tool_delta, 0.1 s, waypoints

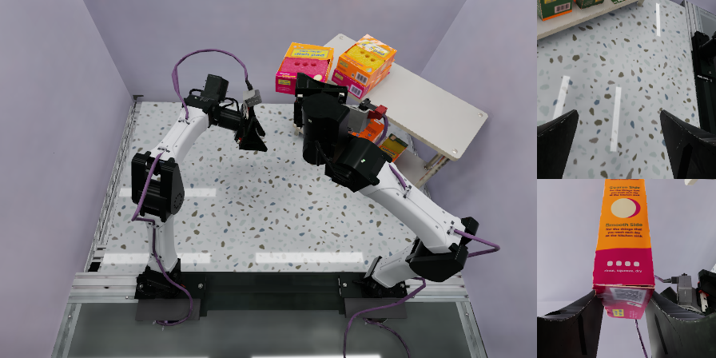R 89 466 485, 10 9 99, 8 99 -10, 38. L 5 736 532, 94 34 -6, 8 -38 -92, 86. Camera 962, 3 88 48, 100 -3 0

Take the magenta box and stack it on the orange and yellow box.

R512491520501522501496 L500500500500499500501
